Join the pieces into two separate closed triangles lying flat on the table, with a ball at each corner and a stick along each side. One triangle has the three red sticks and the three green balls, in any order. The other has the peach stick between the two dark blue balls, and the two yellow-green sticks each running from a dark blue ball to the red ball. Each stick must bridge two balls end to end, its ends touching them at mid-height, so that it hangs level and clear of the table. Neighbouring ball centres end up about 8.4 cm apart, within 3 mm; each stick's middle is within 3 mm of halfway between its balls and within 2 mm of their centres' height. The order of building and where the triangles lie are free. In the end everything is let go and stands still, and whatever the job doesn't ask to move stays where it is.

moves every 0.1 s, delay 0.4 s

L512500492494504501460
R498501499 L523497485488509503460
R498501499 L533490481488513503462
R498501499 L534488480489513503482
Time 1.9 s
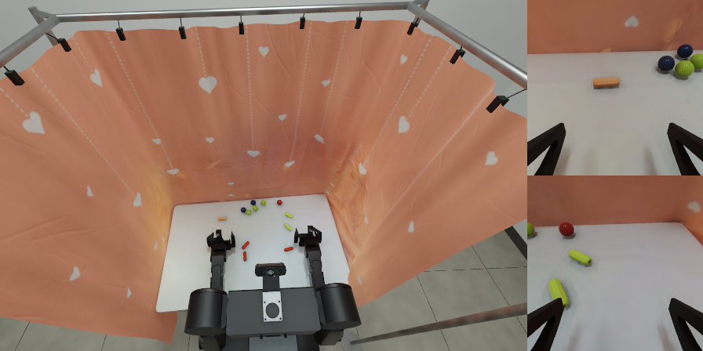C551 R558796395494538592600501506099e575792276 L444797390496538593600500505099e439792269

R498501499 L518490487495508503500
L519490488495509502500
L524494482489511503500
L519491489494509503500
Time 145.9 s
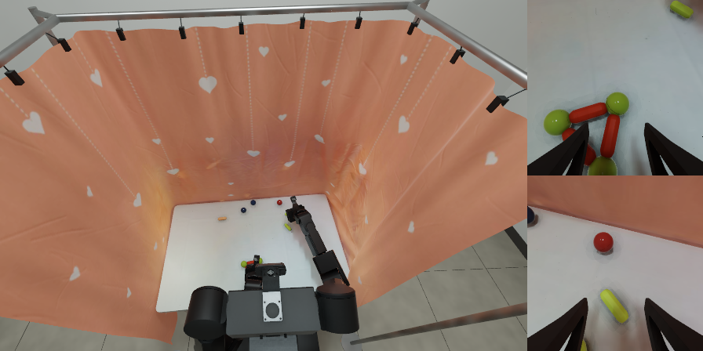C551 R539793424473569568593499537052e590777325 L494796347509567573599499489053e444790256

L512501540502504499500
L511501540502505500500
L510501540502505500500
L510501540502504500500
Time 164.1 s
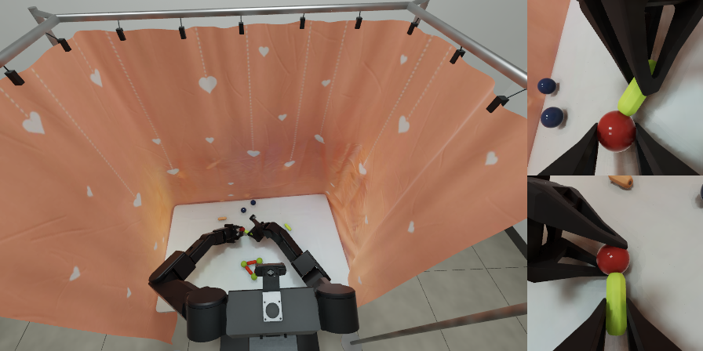C551 R478804392429568519551530581017e569781328 L470806398566557549513556418033e392751319

R498500498
R498499498
R498499498
R499499498
R499500498
hold
hold
hold
R499500498
R498501498
R499500498
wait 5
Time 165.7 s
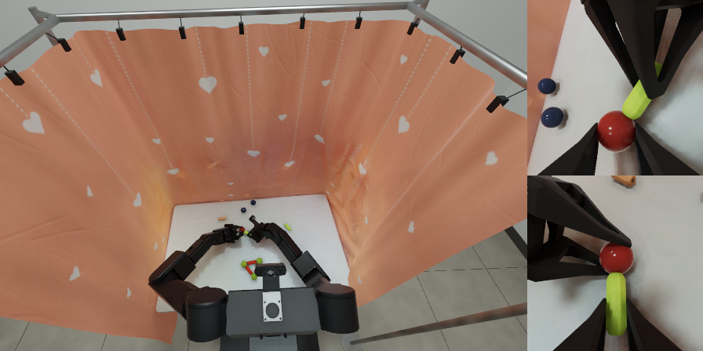C551 R478805391429568519550530581017e569781328 L470806398566557549513556418033e392751319

hold
hold
hold
hold
hold
hold
hold
R501500502
R502500503
R502500503
R502500503
R502501502
R502501502
R502501502
R502502501
R502502501
R502501501
R501501501
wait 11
R501500501
R502499502
R501499502
hold
hold
hold
hold
R500499501
R501498502
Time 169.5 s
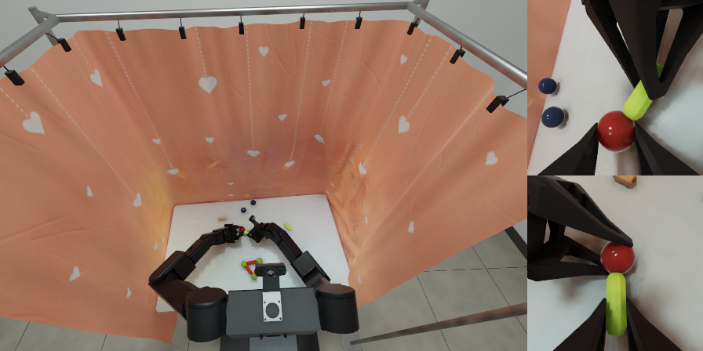C551 R478805391429568519550530581017e568781328 L470806398566557550513556418033e392751319

R501499501
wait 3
R501499500
R502499499
R504499498
R505499498
R506500497
R506499496
R506499496
R506498496
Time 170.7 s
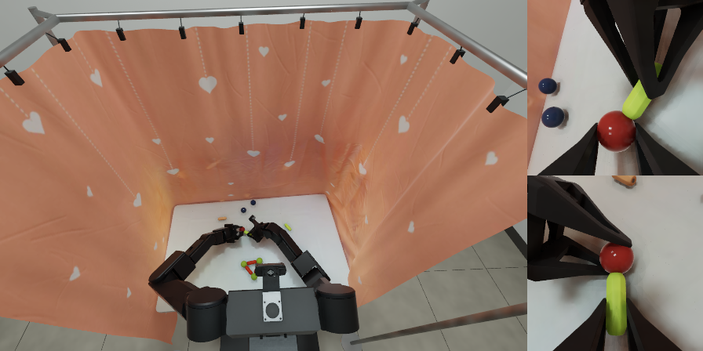C551 R478805391429568519550530581017e569781328 L470806398566557550513556418033e392751319

R506499495 L498501500
R506500495 L498501501
R505501495 L498501501
R502502494 L498500501
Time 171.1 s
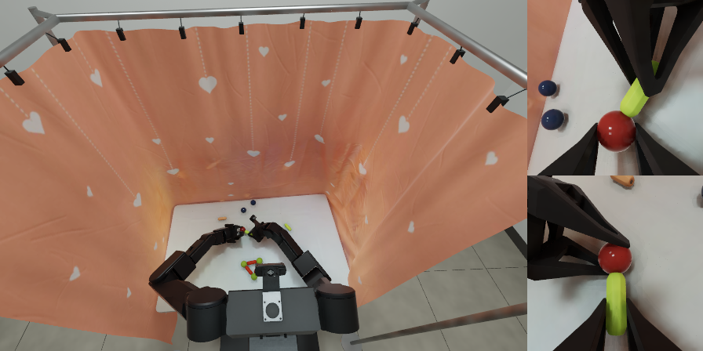C551 R479804391429568519550529582017e570781328 L471806398566556549513556418033e392751319

R501501494
R502501496
R501501498
R500501501
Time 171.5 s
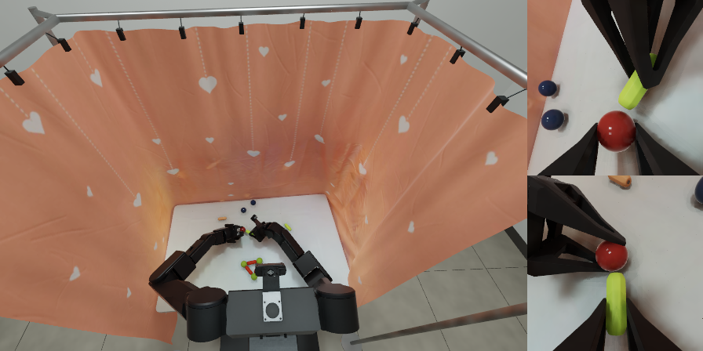C551 R480804391429568520550528582017e571781328 L471806398566556549513556418033e392751319

R499501501
R498501502
R497500501
R498501501
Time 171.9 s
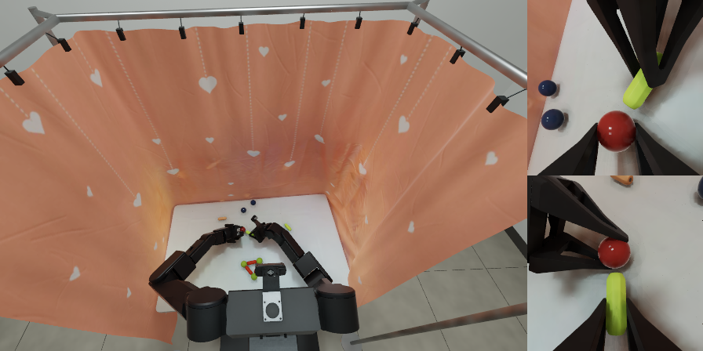C551 R481804390429568519550529581017e571781327 L471806398566556549513556418033e392751319

R499502501
R499502501
R499503500
R499502500
R499502500
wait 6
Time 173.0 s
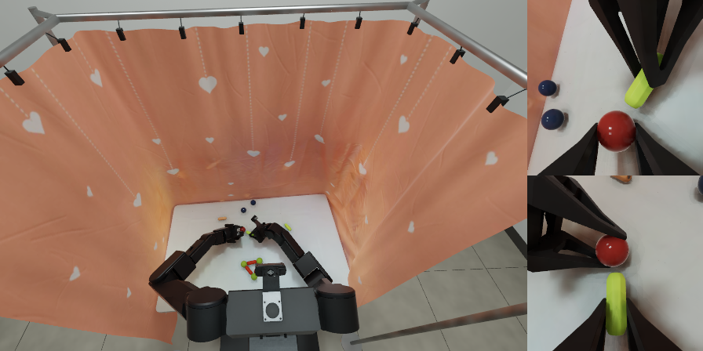C551 R481805391429568519550530581017e571781327 L471806398566556549513556418033e392751319

hold
R500499500
R499498499
R497498501
R495498502
R494498503
R495498504
R496497504
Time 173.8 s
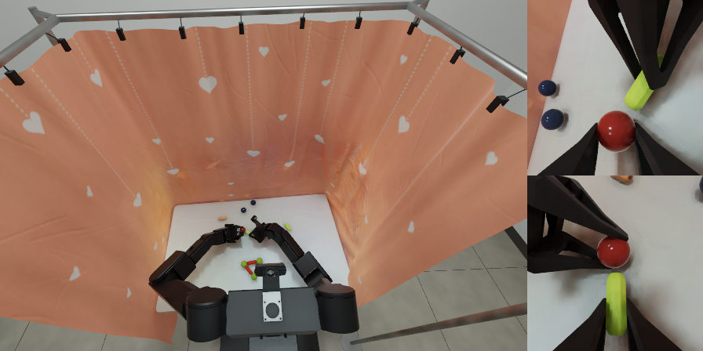C551 R480805390429568519550530581017e570781327 L471806398566556549513556418033e392751319

R497496504
R498496503
R498497502
R499497502
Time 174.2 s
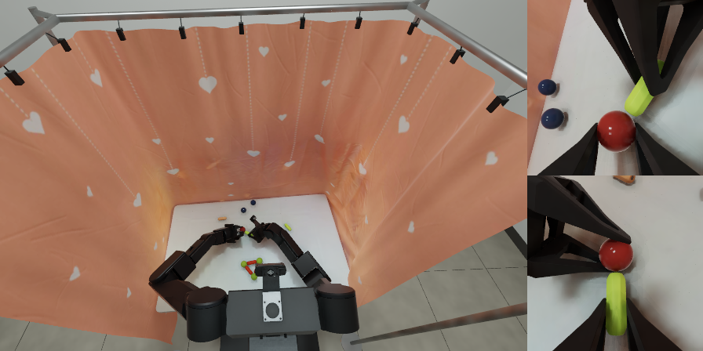C551 R479805391429568518550531581017e569781328 L471806398566557549513556418033e392751319

R500498502
R500498502
R500498501
R500498501
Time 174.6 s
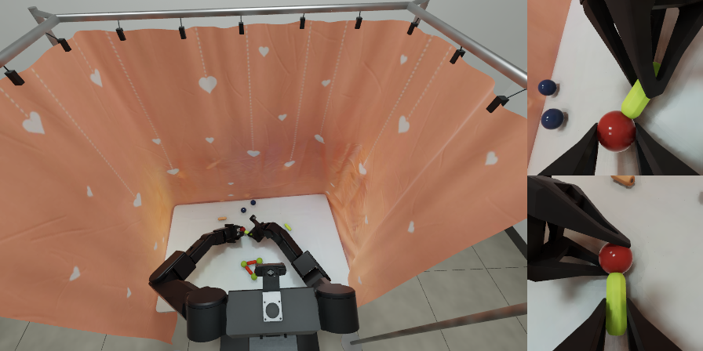C551 R478804391429568518550531581017e569781328 L471806398566557550513556418033e392751319

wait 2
R500499501500500500515
R500499500500500500515
R500499500500500500513
R500502497
R500503497
R500503497
R500502498
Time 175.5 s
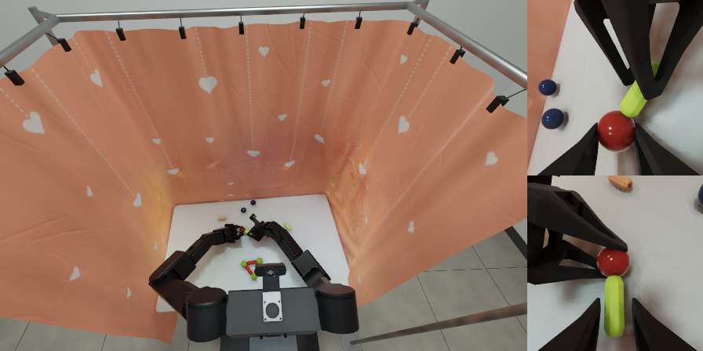C551 R478803392429568519550530581029e569781329 L471806398566557549513556418033e392751319

R508489498501500500523
R517477498502500500523
R514474514508500502513
R512484531511501502500
R508493538509501499500
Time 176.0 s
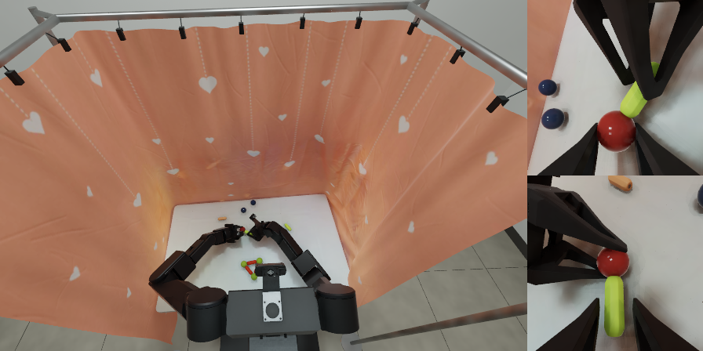C551 R478803392429568519550530581030e569781329 L471806398566557549513556418033e392751319

R505496543509502499500 L500500500500501500500
R501500542509501499500 L500500500499503501500
R500506539507501499500 L500500500499503501500
R499506524504501499500 L499498503
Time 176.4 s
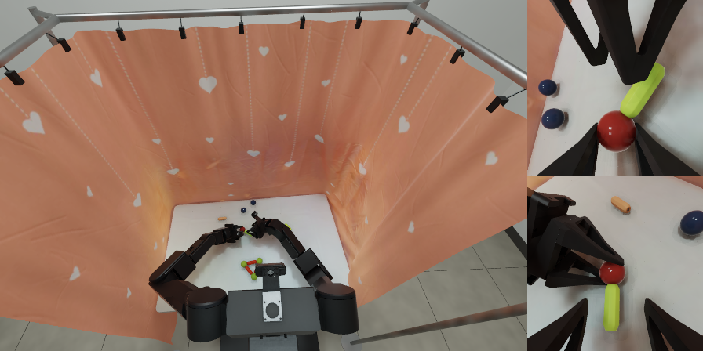C551 R480795397426563524548523585052e571779331 L471806398566557549513556418033e392751319

R496507522504500499500 L497500504500503502500
R495506526507499499500 L498501503499506502500
R496507531506500498500 L496501506499506503500
R498502523504501499500 L495501506499503502500
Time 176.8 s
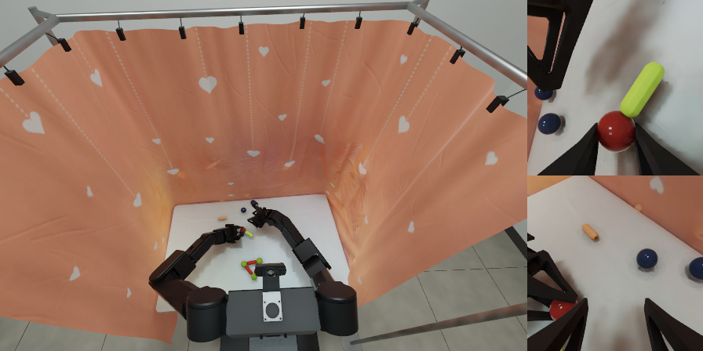C551 R480793413426558535550512586052e569772341 L472806397568557547511555417033e392751320

R497510515502500499500 L497502504499505503500
R495515511503500499500 L499502502498509503500
R496516511502500498500 L500500505498508503500
R496509509 L500499507499506503500
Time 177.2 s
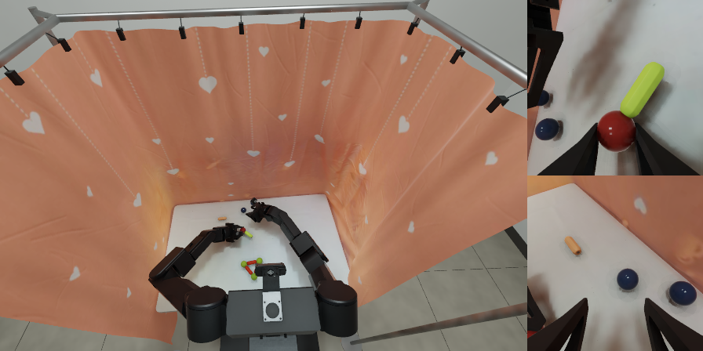C551 R477792423425553540549504587052e566767347 L471805397570559541504554416033e392748322

R498508507 L502501503499507503500
R498509505 L502503503498508503500
R497510503 L502501504498509503500
R497510502 L502501506499508503500
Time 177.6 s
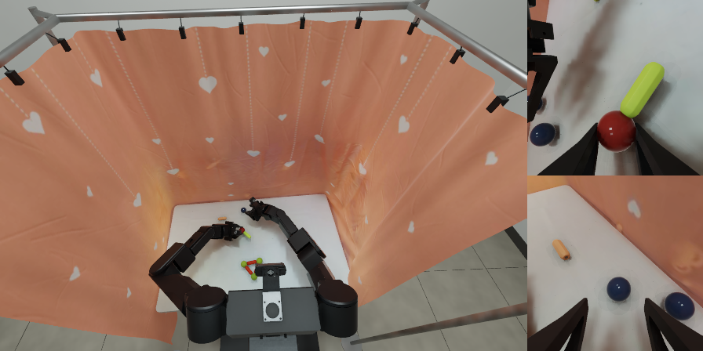C551 R475796427425550542549501587052e563764350 L470806397572562531493551414033e393745326

R498506502 L501501505498512504500
R500504501 L501503503497516506500
R501502501 L502501507498517507500
R501501501 L502500506498517507500
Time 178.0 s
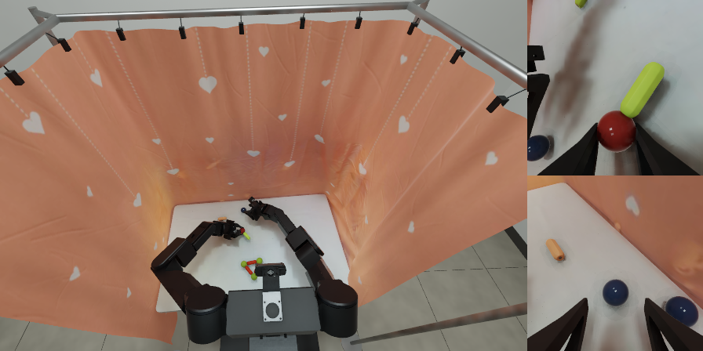C551 R474798428425550542549501587052e561762352 L471806396573565520481548414033e395742331

R501501501 L500502505498516507500
Re504494504 L500503504498515507500
R501501501e504494504 L500503505499512507500
R503501501 L501501505500511506500
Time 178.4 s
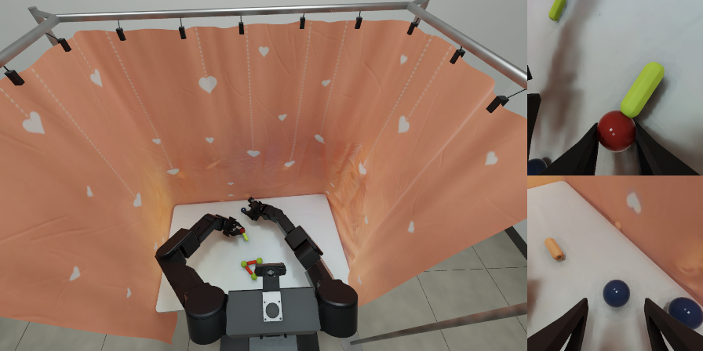C551 R473799428425551542549501587052e560762352 L471807396571570500459542419033e400736340

R506502503 L500500504500508504500
R506502502 L500500505500505503500
R505502502 L499500504500503502500
R502500501 L501500504
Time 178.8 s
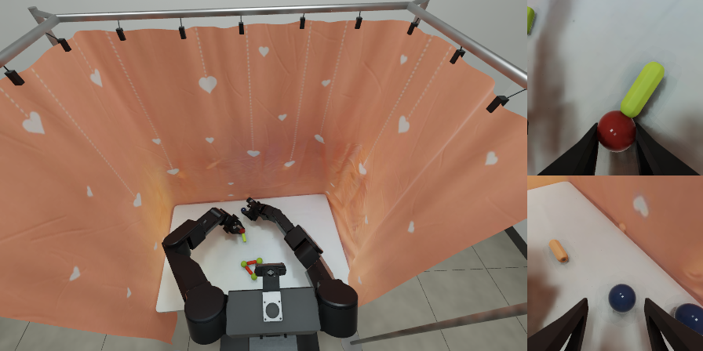C551 R471799428424551541548500588052e560760353 L471808395564575484440536429033e407730348

L501499504
L501499504
R498499499 L501499504
L501499503
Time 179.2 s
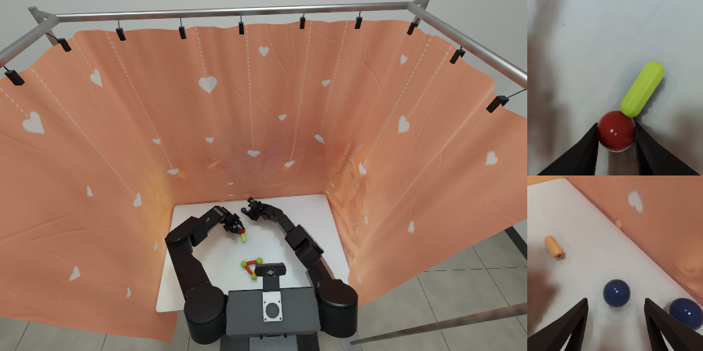C551 R473800428425552542549500587052e561760353 L470808396561577479434533432033e409728351

hold
hold
hold
hold
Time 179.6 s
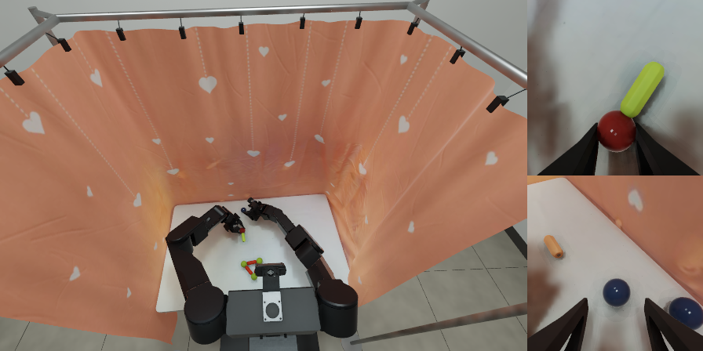C551 R473800428425552542549500587052e561760353 L470808396560577479434533433033e410728352

hold
R498502501
R497505502
R497509502
R495512501
R491512500
R491512501
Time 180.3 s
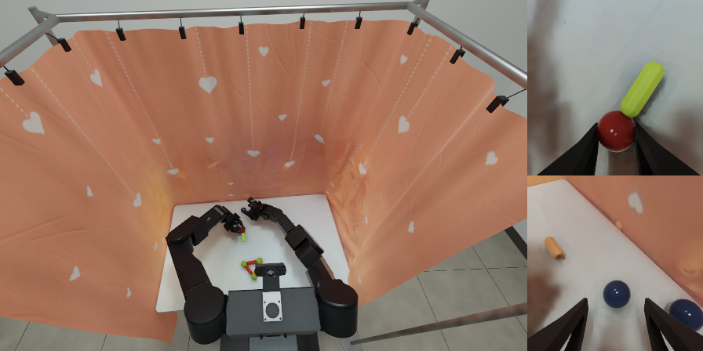C551 R473799429425551542549500587052e560760353 L470808397560577479434533433033e410728352

R493511501
R494512501
R495512500
R494511500
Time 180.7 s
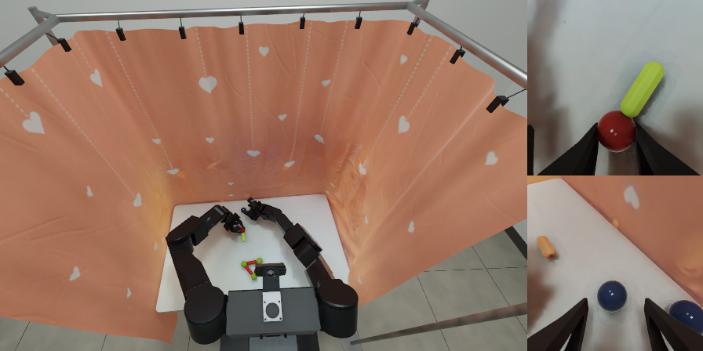C551 R472802430425550543549500587052e558758355 L470808397560577479434533433033e410728352

R494509499
R495509499
R496507499
R497507498
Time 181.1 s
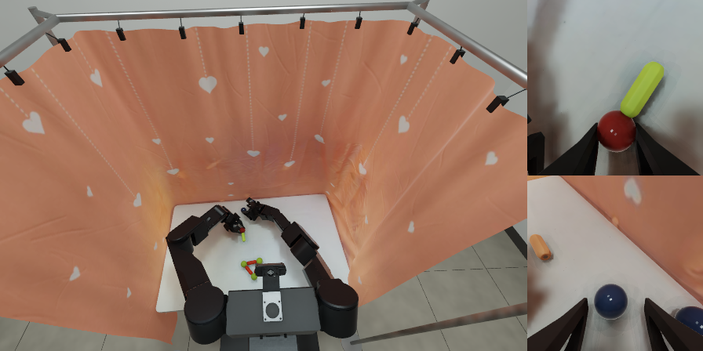C551 R470805432425550543549500587052e554756356 L470808397560577479434533433033e410728352

R496504498
R496503497
R496502497
R496502498
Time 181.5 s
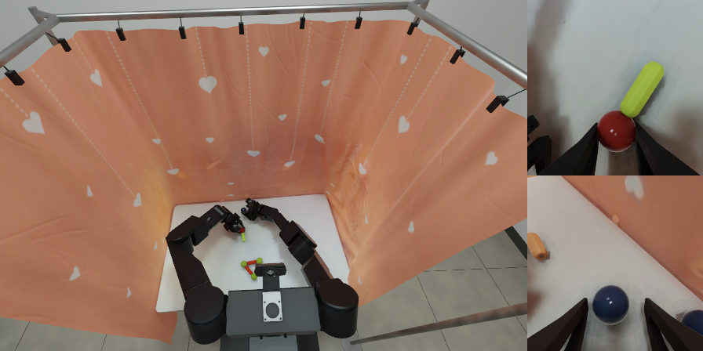C551 R469807432425551543550500587052e552754357 L470808397560577479434533433033e410728352

R496502498
R497502498
R498501498501500499473
R500501499501500499473
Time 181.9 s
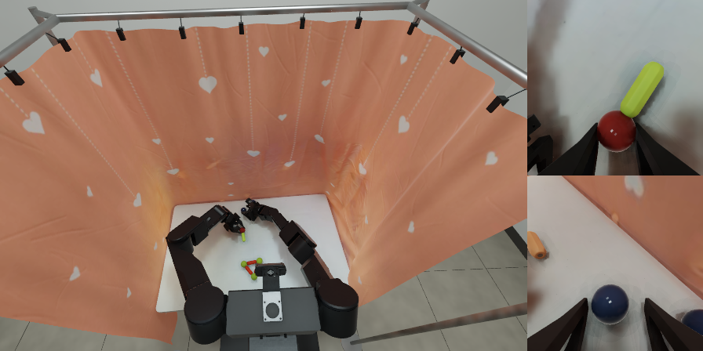C551 R469807432425551543550500587052e552754358 L470808397560577479434533433033e410728352

R499500498500500501484e502498501
R500499500500500501493
R501501499501499499493
R504499503501501500493
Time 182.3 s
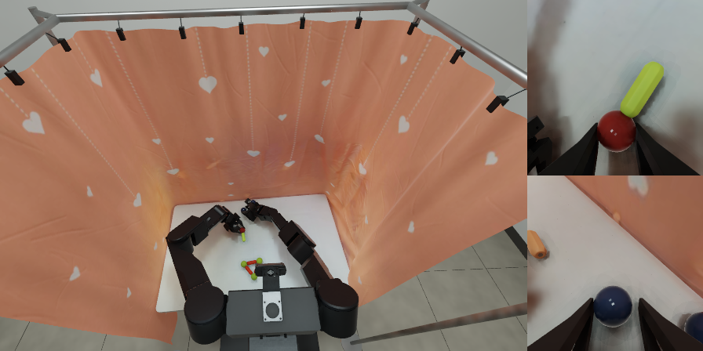C551 R468807432426552543549499587037e551754358 L470808397560577479434533433033e410728352

R509485499500502500490
R514471494
R514467481500502504490
R509475470498503504490
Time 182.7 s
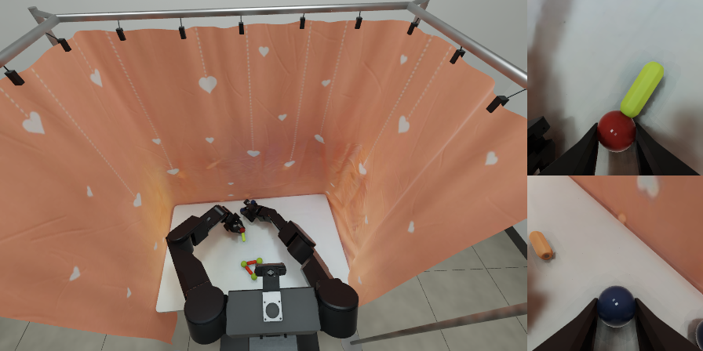C551 R467808431425551542548500588033e552754357 L470808397560577479434533433033e410728352

R501478462498502505490
R499483461499502505490
R501486461500502505490
R504494459498502504490
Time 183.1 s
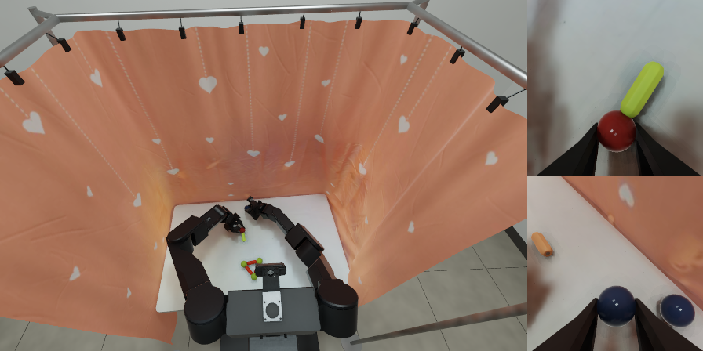C551 R475800429430555544552498585033e562760353 L470808397560577479434533433033e410728352

R502498471498501503490
R498497472498501503490
R499496468498503502490
R498495458498503503490
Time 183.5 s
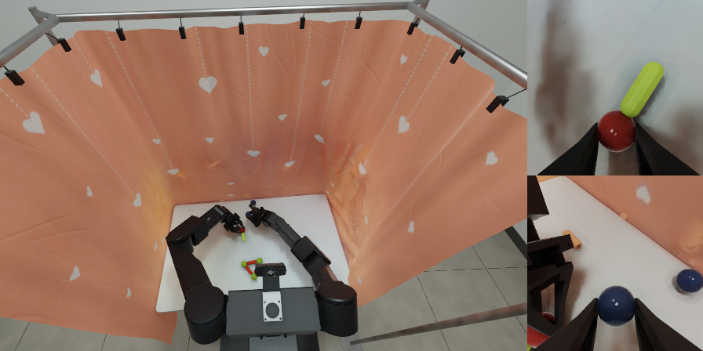C551 R477796415431555546556501583033e570770343 L470808397560577479434533433033e410728352

R498502468498501503490
R495499471498501503490
R495498469498503501490
R490497457498502503490
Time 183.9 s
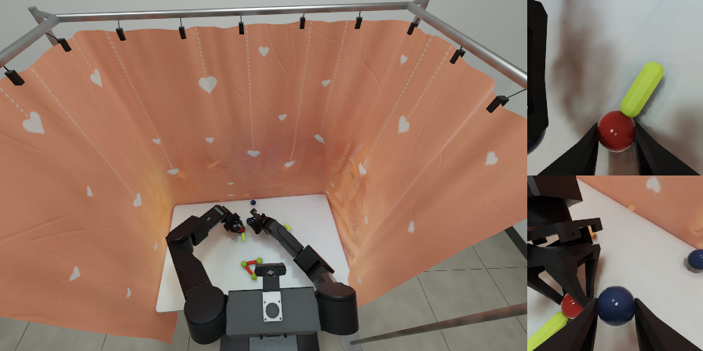C551 R479795404432556548560504580033e573776334 L470808397560577479434533433033e410728352

R490502466497500503490
R487501467497499502490
R488498466498501501490
R484496455497501503490
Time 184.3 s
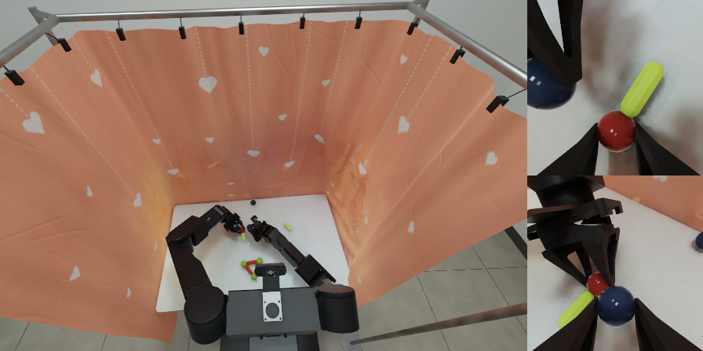C551 R480794394435556551564506576033e574781326 L470808397560577479434533433033e410728352

R483501461496499504490
R483501466497500504490
R486504466497502502490
R482505456496501503490
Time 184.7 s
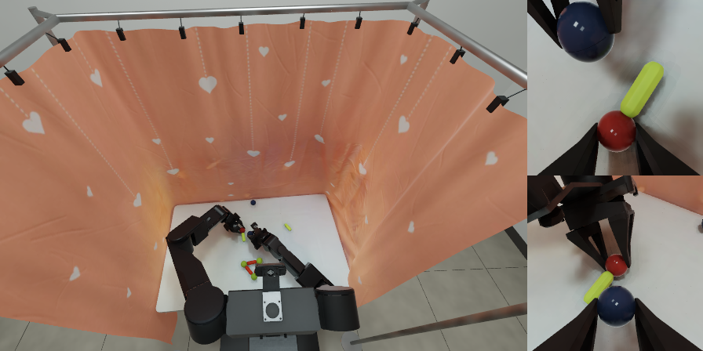C551 R481795384438558553568507573033e574785317 L470808397560577479434533433033e410728352

R482517466496499503490
R486520486497499503490
R492524499497500501490
R493520498497500500490
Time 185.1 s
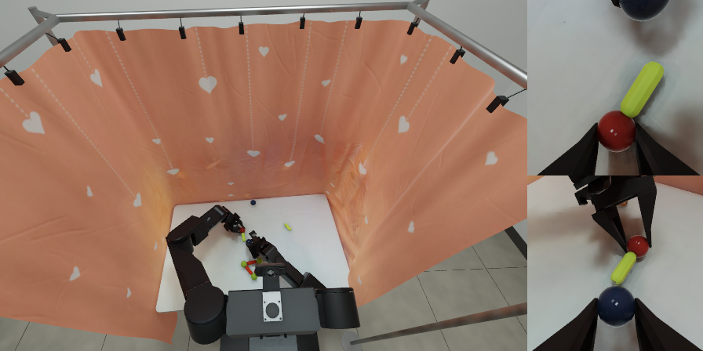C551 R479797373440559554571509570033e572789308 L470808397560577479434533433033e410728352

R493514501497499500490
R492509505
R493509506
R493505507
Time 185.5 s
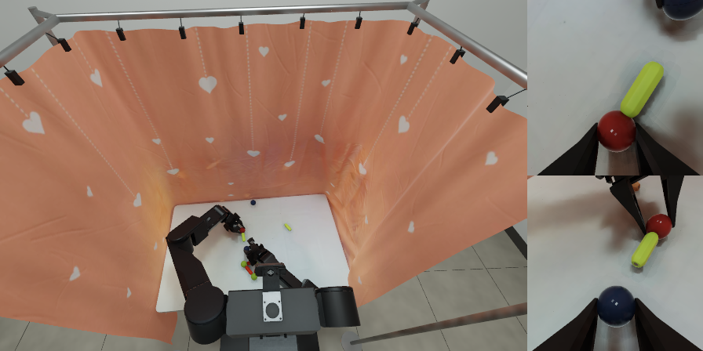C551 R477803368439559553571511569033e571791303 L470808397560577479434533433033e410728352

R493503507
R493502508
R494501509
R494502508
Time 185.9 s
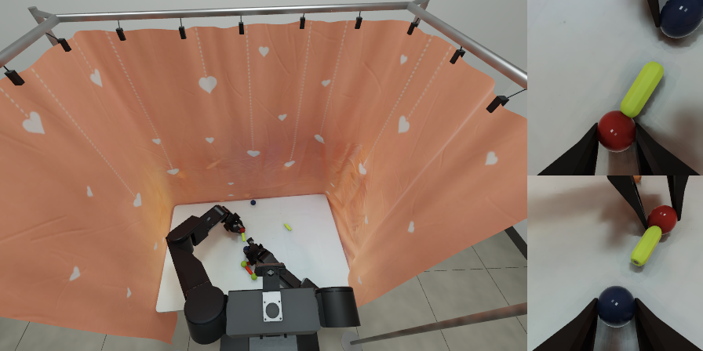C551 R476806370439560552571511570033e571791304 L470808397560577479434533433033e410728352

R494502505
R495501503
R496501501
R496501501
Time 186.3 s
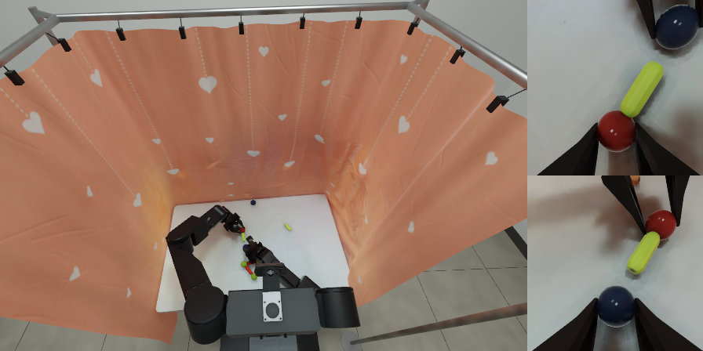C551 R475807372439560552570511570033e570790306 L470808397560577479434533433033e410728352

R496501501
R496501501
R497501501
R498500500
hold
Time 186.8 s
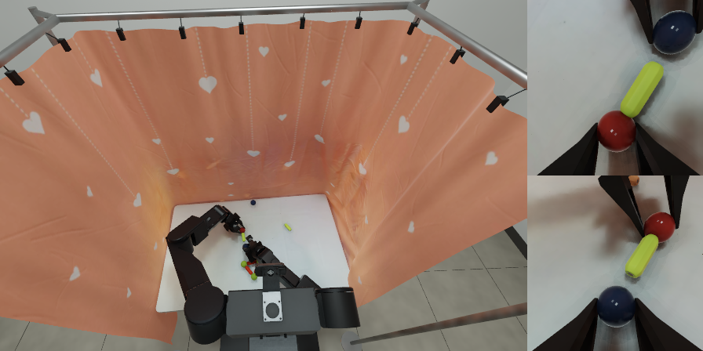C551 R474807373439560552570511570033e569790307 L470808397560577479434533433033e410728352

hold
R499499501
R499497501
R499497502
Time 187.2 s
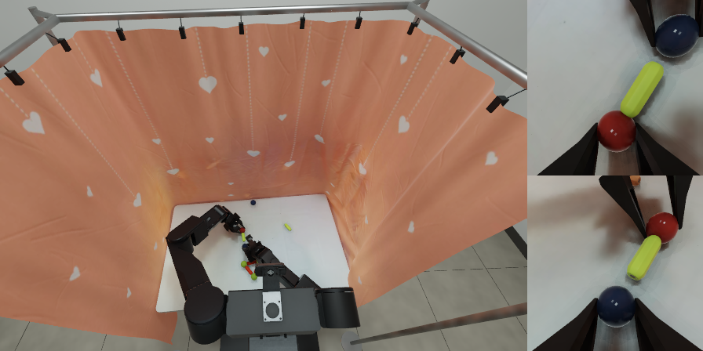C551 R474807373438560551570512570033e568790308 L470808397560577479434533433033e410728352

R500498502
R500499503
R500500503
hold
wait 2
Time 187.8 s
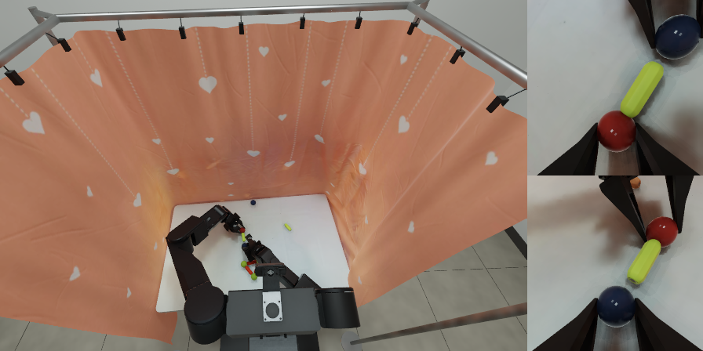C551 R473806374438560551570513570033e568790308 L470808397560577479434533433033e410728352

hold
hold
R501500500
hold
hold
R501500501
hold
R500500502
R500500502
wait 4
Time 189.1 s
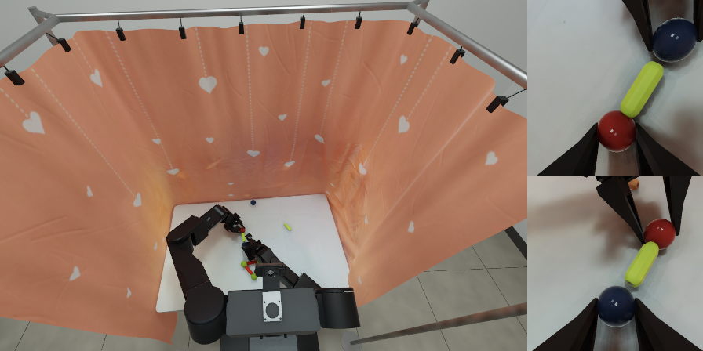C551 R473806375438560551570513570033e568790309 L470808397560577479434533433033e410728352

R500500502
R500500503
R500499503
R500499504
R499499505
R499499505
R500498504
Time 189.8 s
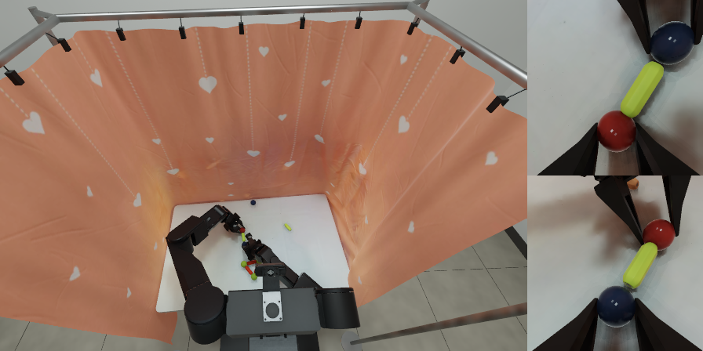C551 R473806376438560551570513570033e568789309 L470808397560577479434533433033e410728352

R500498503
R500498503
R500498503
R500498503
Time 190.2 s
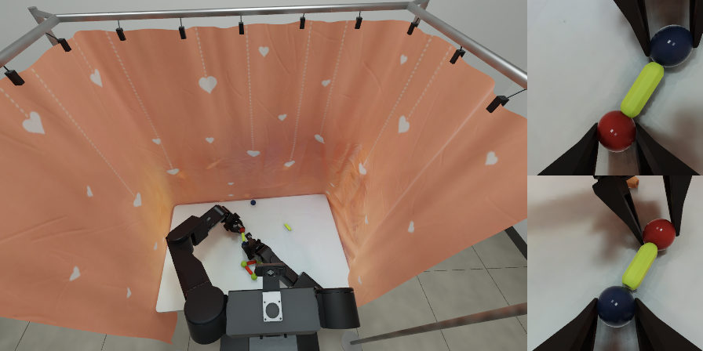C551 R473807376438560550570513570033e568789310 L470808397560577479434533433033e410728352

R500498502
hold
hold
R500501499
R500504498
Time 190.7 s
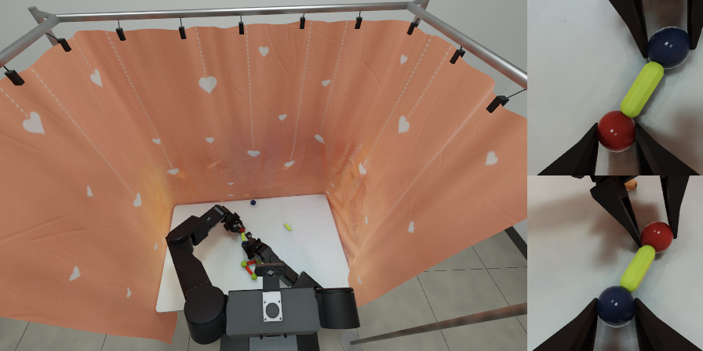C551 R473806377438560551570513570033e567789310 L470808397560577479434533433033e410728352

R500504498500500500514
R501504498500500500513
R501504497499500500510
R501504497
R501504497
R501504497
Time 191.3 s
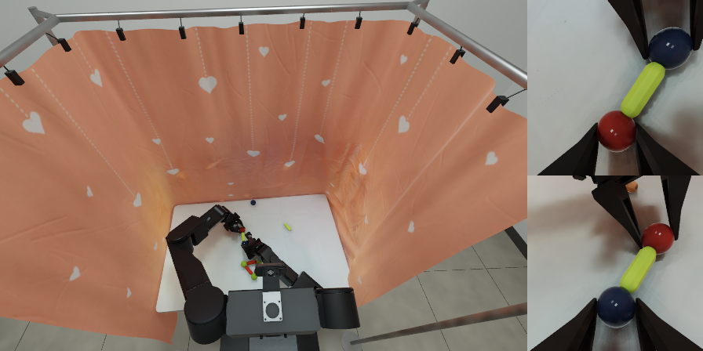C551 R473806377438559551570513570039e567789310 L470808397560577479434534433033e410728352

R507492492499500499493
R514479487499501499493
R510474490502500501495
R518478495502500501500
R529483499501501498500
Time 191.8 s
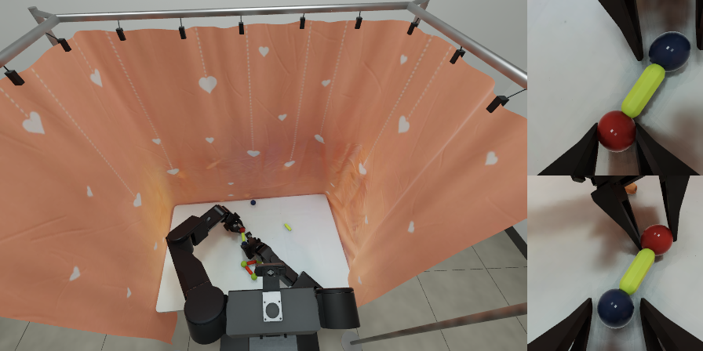C551 R473806377438559552570513570044e567789310 L470808397560577479434534433033e410728352

R537480501502502498500
R536484505502502498500
R534490508
R534494511501501498500
